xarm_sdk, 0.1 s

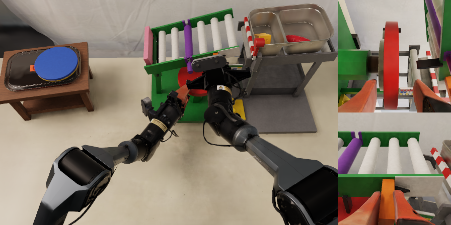R 514 -148 243, 96 -9 -26, -1 -95 31, 15. L 494 -67 129, 82 -58 1, -1 1 100, 39. Camera -2 -8 849, 51 -1 -86, -2 -100 0
right.set_servo_cartesian([514.2, -148.5, 243.0, 130.1, -66.1, 47.0])
right.set_gripper_position(124)
left.set_servo_cartesian([494.5, -66.9, 128.6, 89.2, 0.3, 54.7])
left.set_gripper_position(322)

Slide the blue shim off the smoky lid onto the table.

right.set_gripper_position(0)
left.set_servo_cartesian([467.3, -24.2, 136.8, 96.7, -4.1, 53.7])
left.set_gripper_position(535)
